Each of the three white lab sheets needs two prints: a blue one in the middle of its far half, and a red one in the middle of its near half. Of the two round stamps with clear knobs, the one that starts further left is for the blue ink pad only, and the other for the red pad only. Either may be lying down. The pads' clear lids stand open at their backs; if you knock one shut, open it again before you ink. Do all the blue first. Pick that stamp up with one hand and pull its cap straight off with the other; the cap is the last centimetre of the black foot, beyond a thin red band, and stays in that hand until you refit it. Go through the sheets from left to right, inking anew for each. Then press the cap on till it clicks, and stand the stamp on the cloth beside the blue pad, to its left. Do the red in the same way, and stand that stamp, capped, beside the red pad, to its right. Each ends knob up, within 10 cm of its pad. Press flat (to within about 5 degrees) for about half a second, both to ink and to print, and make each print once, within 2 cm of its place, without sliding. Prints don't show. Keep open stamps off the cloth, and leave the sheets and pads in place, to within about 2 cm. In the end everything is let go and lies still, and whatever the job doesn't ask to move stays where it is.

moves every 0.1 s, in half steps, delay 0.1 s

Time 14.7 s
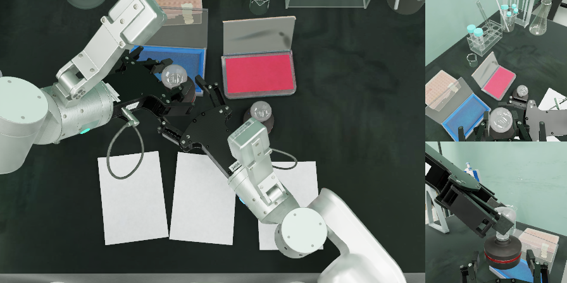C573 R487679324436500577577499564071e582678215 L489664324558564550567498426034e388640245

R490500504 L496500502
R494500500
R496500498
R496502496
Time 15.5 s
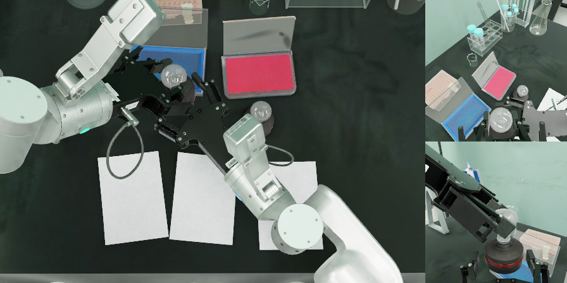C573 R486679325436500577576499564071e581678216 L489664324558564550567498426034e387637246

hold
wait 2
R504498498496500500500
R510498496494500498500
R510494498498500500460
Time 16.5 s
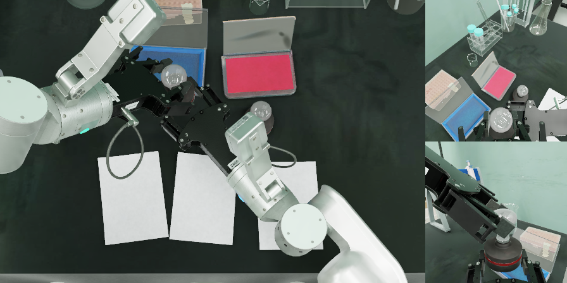C573 R486679325435502576576500565052e582678215 L489664324558564550567498426034e387637246

R500498502500500500460
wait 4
R502506500
R502512500
R500518500
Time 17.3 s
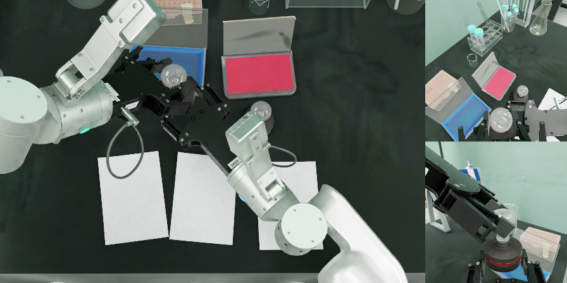C573 R487679325435502576576500565052e582678215 L489664324558564550567498426034e387637246

R502522500
R502524500
R500520498
R498514496
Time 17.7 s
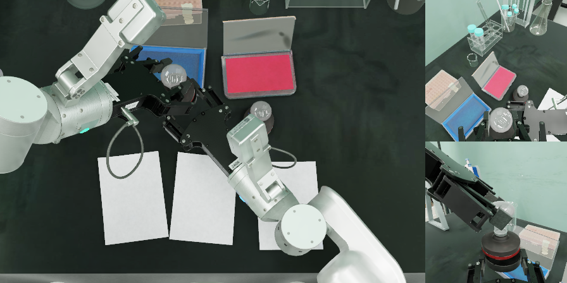C573 R487682325435502576576500565052e582678215 L489664324558564550567498426034e387637246

R498508496
R498504496
R498504496
R498504498
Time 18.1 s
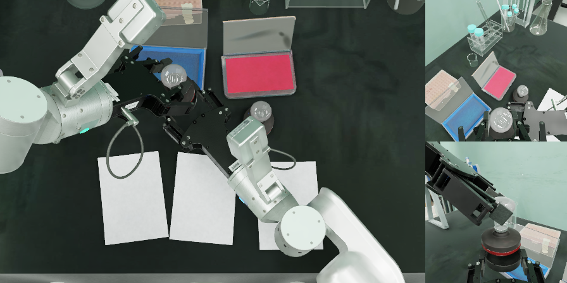C573 R487683325435502576576500565052e582678215 L489664324558564550567498426034e387637246

hold
hold
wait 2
R517498483 L495500516500502500490
R534498466 L489498531
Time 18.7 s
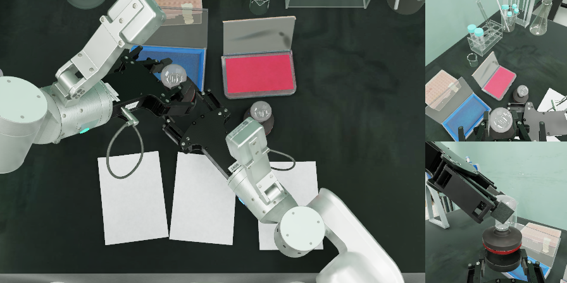C573 R487683324435502576576500565052e583678214 L489664324558564550567498426034e387637246

R556500465 L486502543500502500490
R569502471 L490506541502504500490
R569502479 L490510539502504500490
R570502491 L490516539
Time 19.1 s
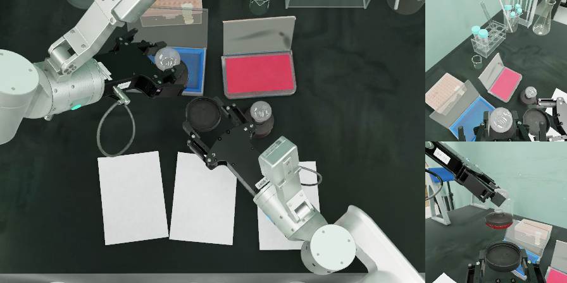C573 R498683318435502576576501565052e591674208 L487665331559564549565498424034e387635248

R574500501 L490522541500504500490
R574498506 L492524536e505488518
R572500509502500500490 L494530532500504500490
R574498508 L497540528500506502490
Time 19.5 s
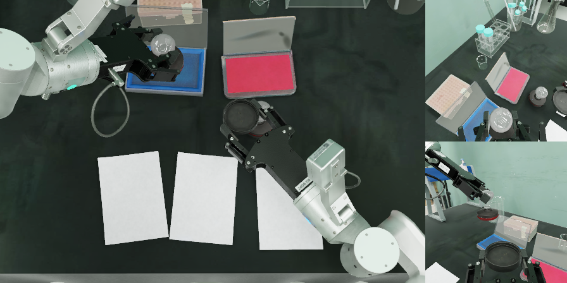C573 R511682318435502576576501565052e600668204 L485669338561564547563499422034e388634251

R577504510 L497544526
R575502510 L499542526500504500490
R577502510 L497544526
R574500508 L497544524500504500490
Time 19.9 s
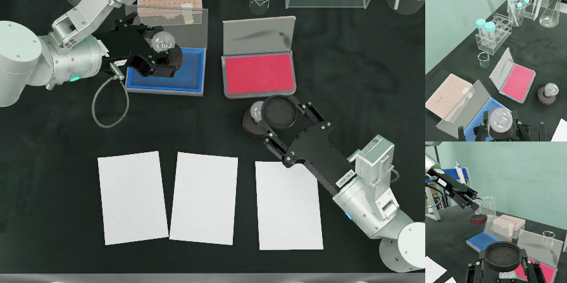C573 R525682319434501576576501566052e607663203 L484677344562564546560499420034e390634254

R574502508 L499546522
R576502508 L499548524500504500490
R575502510500502500490 L499546522502504500490
R575500510 L497548518500504502490
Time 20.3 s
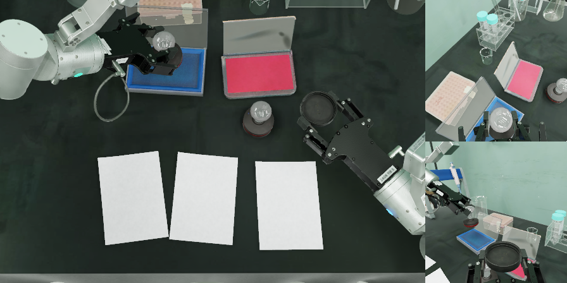C573 R541682321435500576576501565052e613656202 L483687349563564545557500418034e394636256

R574500508 L497548514
R570500509 L499544514500502500490
R544502506 L500528508
R530500505 L500530504
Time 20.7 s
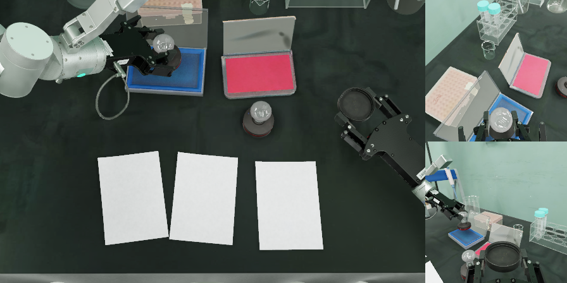C573 R552682322435500576576501565052e615653202 L483694352563564544556501417034e396638258

R526498505 L500532504
R526498505 L500536500
R522500505 L500530500
R518500503 L502524500
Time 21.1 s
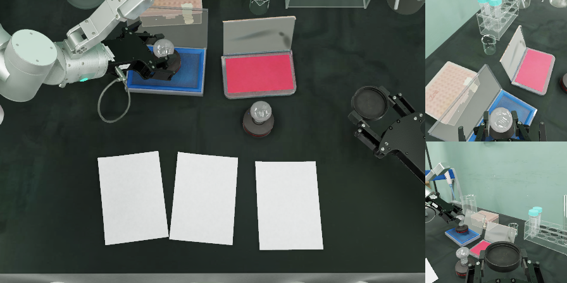C573 R557682323435501576576501565052e616651202 L482700352563564544556501417034e397639258

R512498503 L500520498
R504496502 L500518496
L498516496
L498516496
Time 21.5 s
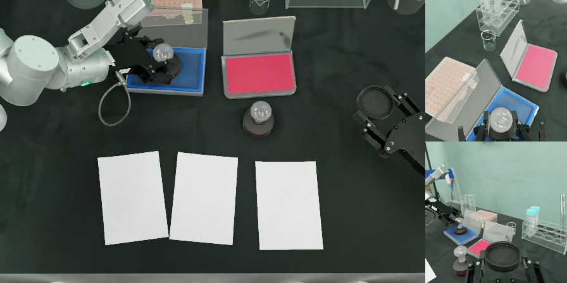C573 R559682323435501576576501565052e617651202 L482703352563564544556501417034e398641258

L498514496
L498512496
L498510496
L498510496
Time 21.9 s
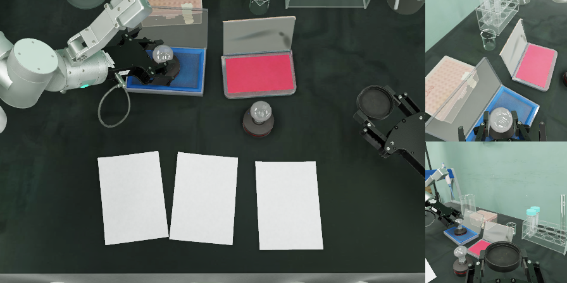C573 R559682323435501576576501565052e617651202 L481704352564563544556501417034e398641258

L498510496
L498510496
L498510496
L498510496
L498510496
L498510496
L498510496
L498510496
L498510496
L498510496
L498510496
L498510496
L508488504
L519466511
L509456484500506500490
L498452454504510498490
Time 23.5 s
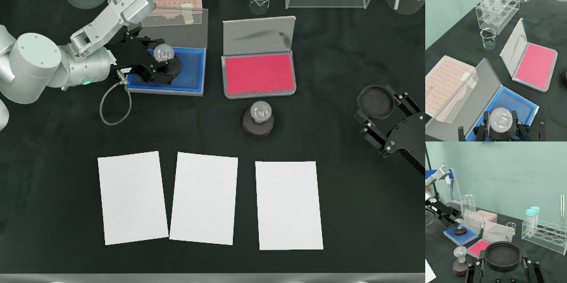C573 R559681323435501576576501565052e617651202 L483700351564564542555500416034e397640258

L484470453502508500490
L484484449500506500490
L483488439500508498490
L483492443500506498490
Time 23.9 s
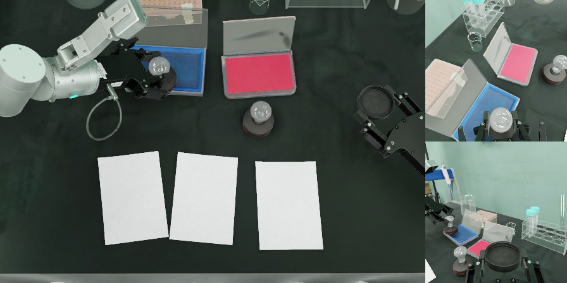C573 R559681323435501576576501565052e617651202 L480697341566565539550501414034e391637253

L483494443502506498490
L483492435502508498490
L481496443
L483496443500506500490
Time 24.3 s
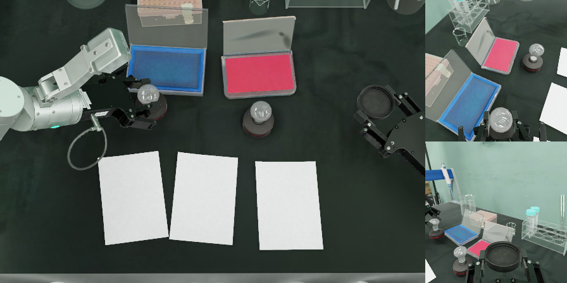C573 R559681323435501576576501565052e617651202 L476697329568564536547501412034e384634244

L483494435500508500490
L483496441500506500490
L483496441502506500490
L483496435502508500490
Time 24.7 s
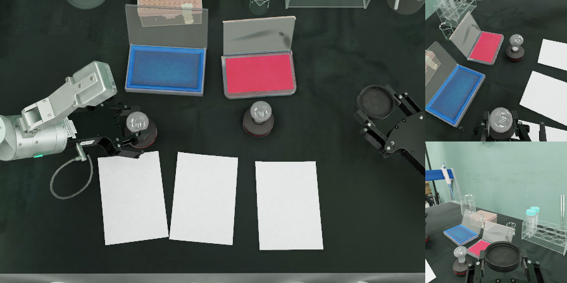C573 R559681323435501576576501565052e617651202 L473697318569564533543501410034e379629237

L483498441500506500490
L488514459
L493526470500504498490
L495530474
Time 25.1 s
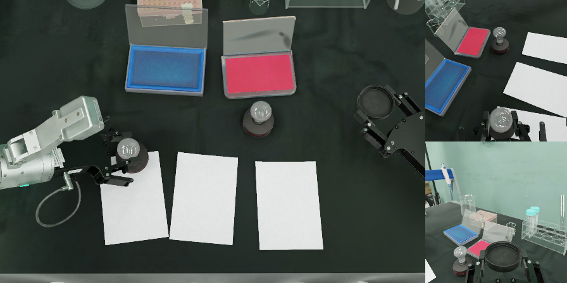C573 R559681323435501576576501565052e617651202 L470699307570564531539501408034e376625231

L493526482
L496514490
L496510496
L494510502
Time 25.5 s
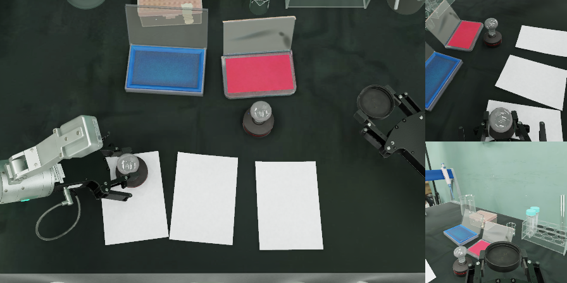C573 R559681323435501576576501565052e617651202 L469704304571564529538500408034e376626230

L494512502
L498508502
L500508500
L500508500
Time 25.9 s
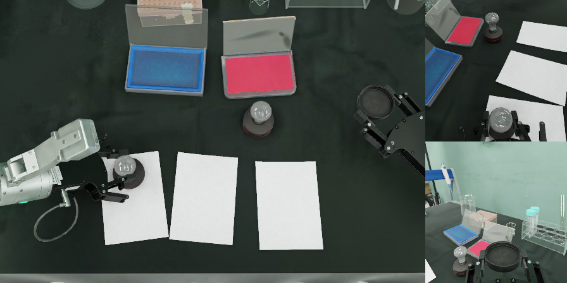C573 R559681323435501576576501565052e617651202 L468706304571564530539500408034e376626230

L498512500
L498510500
L498510498
L496510498
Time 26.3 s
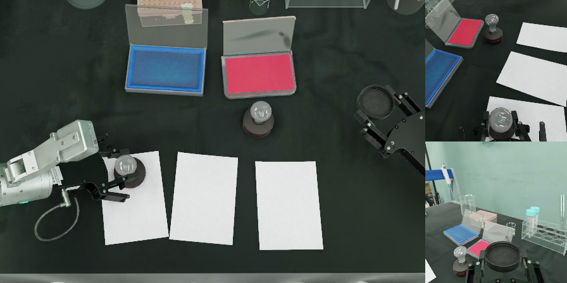C573 R559681323435501576576501565052e617651202 L468706304572563530538501408034e376627230

L496510498
L496510498
L496508498
L496508498
L496508498
L496508498
L496508498
L496508498
L496508498
L496508498
L496508498
L496508498
L502486508
L509464520
L516462547502498502490
L525466571504496498490
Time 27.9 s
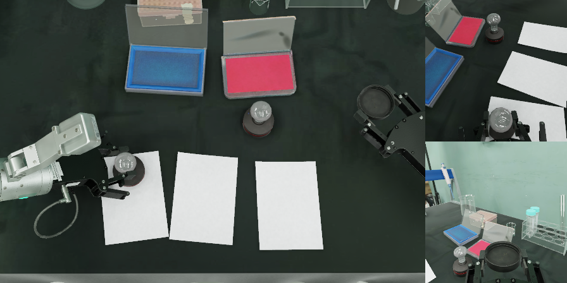C573 R559681323435501576576501565052e617651202 L468704306570565529539500408034e377627231

L528476575502492498490
L526476577502492498490
L528476577504492498490
L526476575504492498490
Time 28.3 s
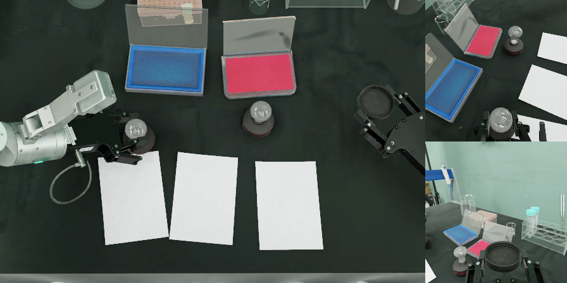C573 R559681323435501576576501565052e617651202 L473701320568565533544500410034e381631239

L525476573502492498490
L526476577502492498490
L526476575502492498490
L526476575502492498490
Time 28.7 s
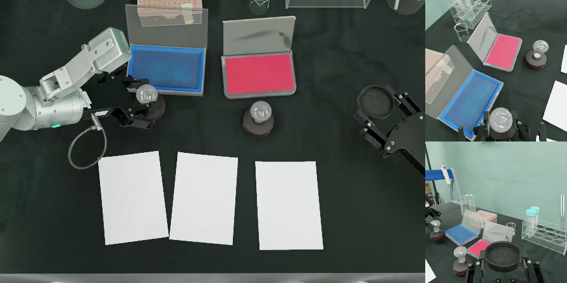C573 R559681323435501576576501565052e617651202 L477699335566565537549500413034e387635248

L526476577504492498490
L526474575504492498490
L521506561502494498490
L516536551502494498490
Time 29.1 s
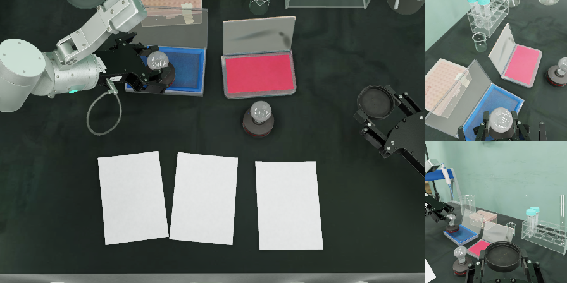C573 R559681323435501576576501565052e617651202 L481697349564564542554501416034e394638255

L510542532e533528514
L502532510
L496522500
L496512498
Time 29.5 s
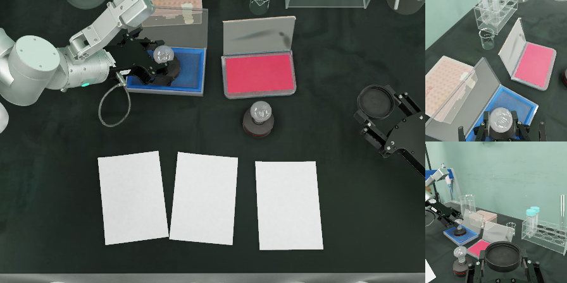C573 R559681323435501576576501565052e617651202 L482704352564564543555501417034e399642258

L496510498
L496510496
L496510496
L496510496
L496510496
L506488504
L517466511
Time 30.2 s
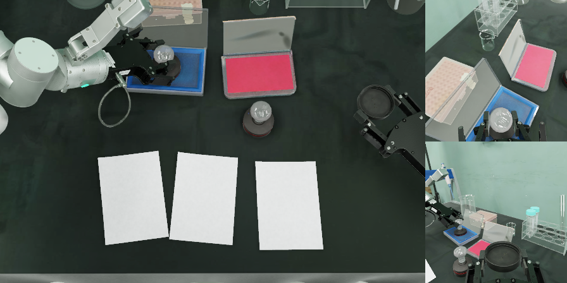C573 R559681323435501576576501565052e617651202 L482704352564564543555501417034e398642257

L525456483500504500490
L532452456502508498490
L522468451502508498490
L520482449502506498490
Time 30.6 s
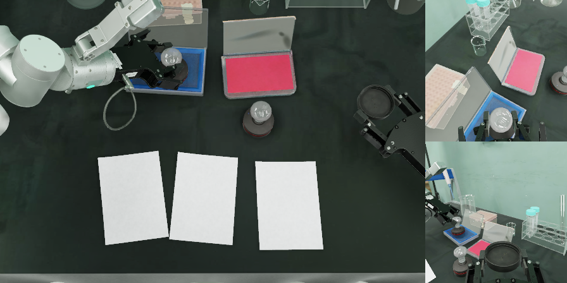C573 R559681323435501576576501565052e617651202 L486698347565565540553501415034e397641257

L523490439502506498490
L523492441500508498490
L523492441500508500490
L523494437500508500490
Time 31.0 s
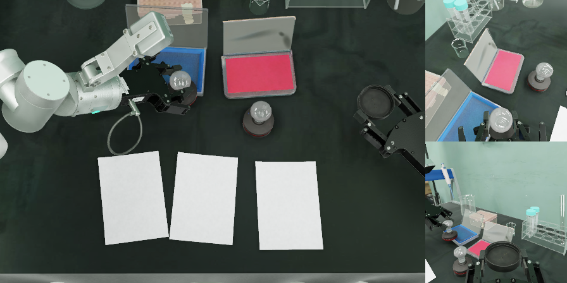C573 R559681323435501576576501565052e617651202 L490697336567564538549501413034e393640252

L523494439500508498490
L521496439500506498490
L525494435500506498490
L523496439500508498490
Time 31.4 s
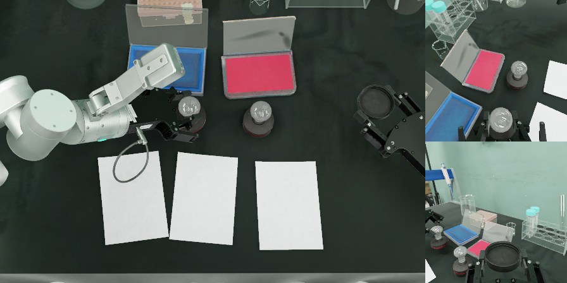C573 R559681323435501576576501565052e617651202 L495697322568564534544501410034e390640248

L523496439500508500490
L523496435502506500490
L523494439500506498490e493508478
L520520451500506498490
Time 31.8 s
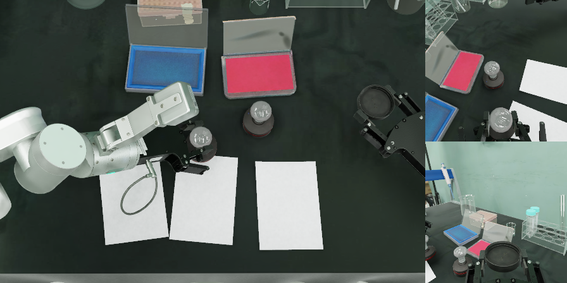C573 R559681323435501576576501565052e617651202 L499697311570564532541501409034e388641245

L516538463502504498490
L515538469
L503528484
L498520496
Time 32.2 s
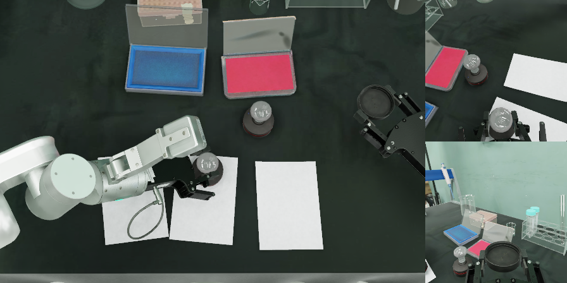C573 R559681323435501576576501565052e617651202 L501704304571564530539501408034e389643242

L494520498
L494518498
L496512498
L494510498
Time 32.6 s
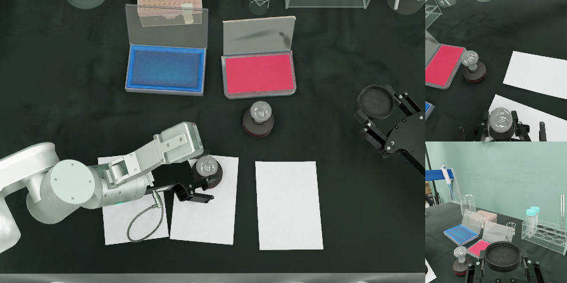C573 R559681323435501576576501565052e617651202 L500706304572563530538501408034e389644241

L494510498
L494510498
L494510498
L494510498
L500488510
L507466522
L507468520
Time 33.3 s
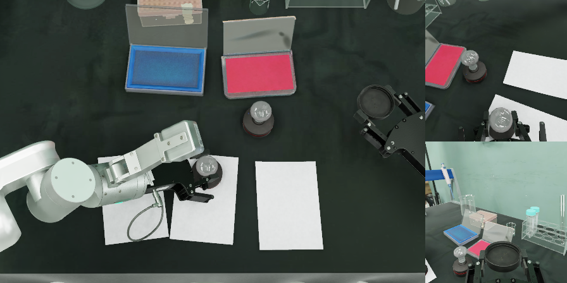C573 R559681323435501576576501565052e617651202 L500706304571564530539500408034e389644241

L509474512
L504490502
L504490502
L504492504
L504492504
L502494502
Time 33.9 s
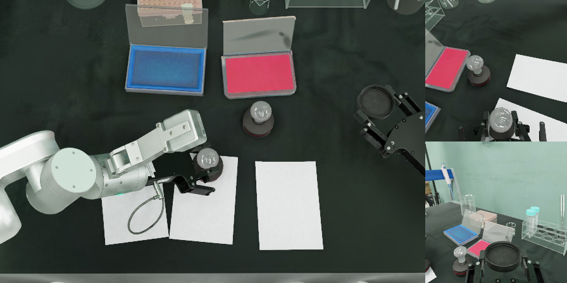C573 R559681323435501576576501565052e617651202 L501703306571564530539501408034e389644243

L502494502
hold
hold
hold
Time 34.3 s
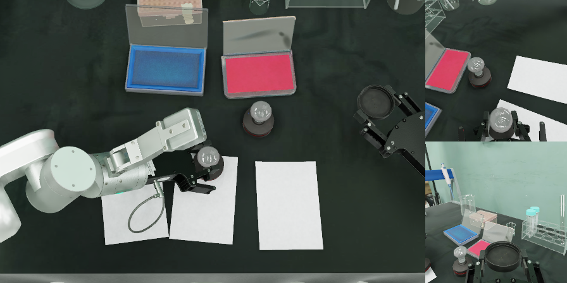C573 R559681323435501576576501565052e617651202 L501702307571564530539501408034e389643243

hold
L489496527500498500490
L479490555500494500490
L477490561500492502490
L477490559500494502490
L475490563500494500490
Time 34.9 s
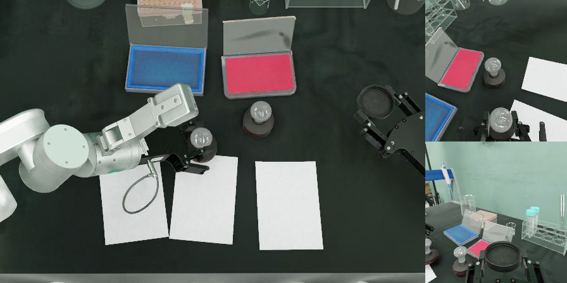C573 R559681323435501576576501565052e617651202 L498701315570564532541500409034e390643245

L475490561502492500490
L477490561502492500490
L475490565500492500490
L475488559500492500490
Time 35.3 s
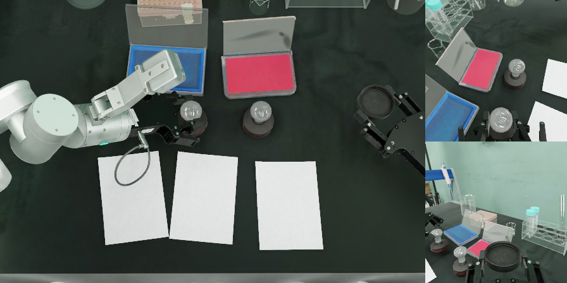C573 R559681323435501576576501565052e617651202 L493699326569564535545500411034e391642249

L475488559500492500490
L473490565500492502490
L477490559500492502490
L477490559500492500490
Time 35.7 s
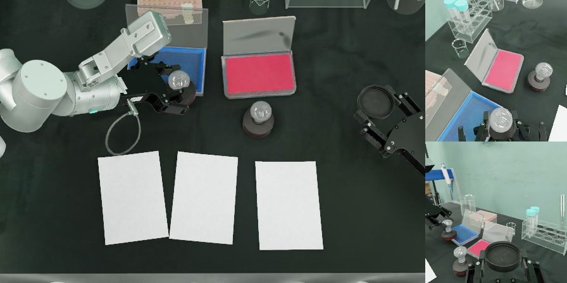C573 R559681323435501576576501565052e617651202 L488696340566564539550501414034e394641253

L473494565500492500490
L475494561502492500490
L480522543502494500490
L483554531
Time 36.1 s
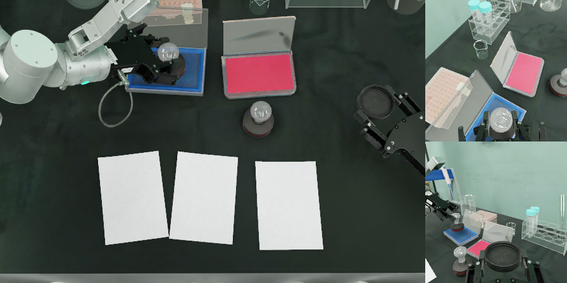C573 R559681323435501576576501565052e617651202 L484695349565563542554501416034e397641256

L487552515498496502490
L488540501
L490534494
L490528494
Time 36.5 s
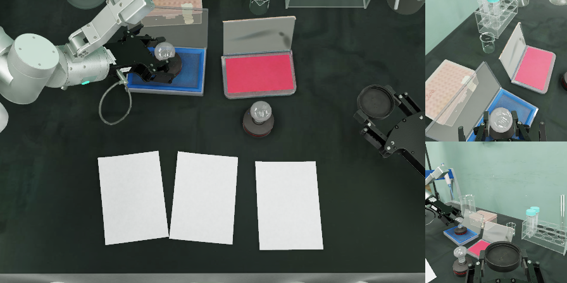C573 R559681323435501576576501565052e617651202 L482703352564563543555501417034e399642257

L496516496
L496512496
L496512496
L496512496
L496512496
L506488504
L516466509
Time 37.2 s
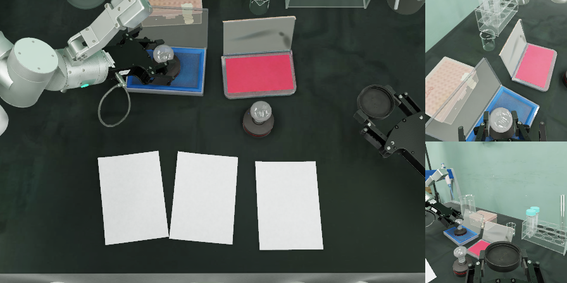C573 R559681323435501576576501565052e617651202 L482704352564563543555501417034e399643257

L526430499500504500490
L533400486502506498490
L541404468504508498490e486490495
L548418456504508500490e492498492
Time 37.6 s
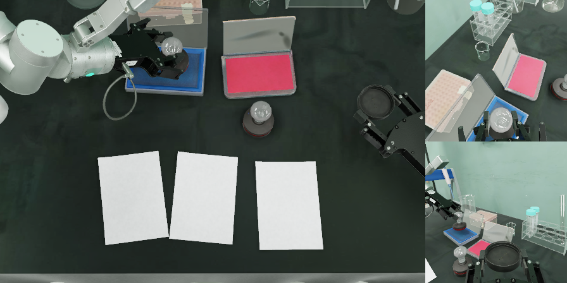C573 R559681323435501576576501565052e617651202 L487692350564565541553500415034e398640258

L556450447502508498490
L554472449502506498490
L546490452500506500490
L552490450500506498490
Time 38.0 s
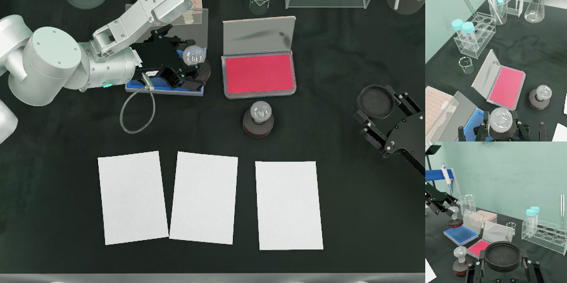C573 R559681323435501576576501565052e617651202 L496684340566565538550501413034e398641257

L556492447502506498490
L554494449500506498490
L552494450500506498490
L554494447500506498490
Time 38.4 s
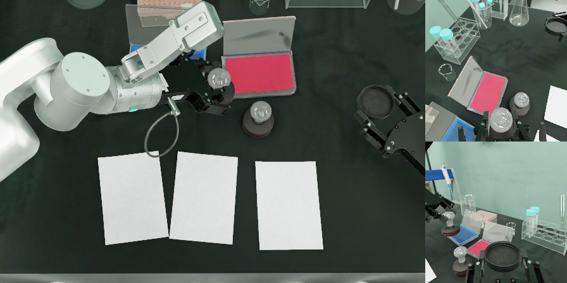C573 R559681323435501576576501565052e617651202 L506684331567565536547501412034e400644256

L552496448500506498490
L552496448500506498490
L553498445500506498490
L554498447500506498490
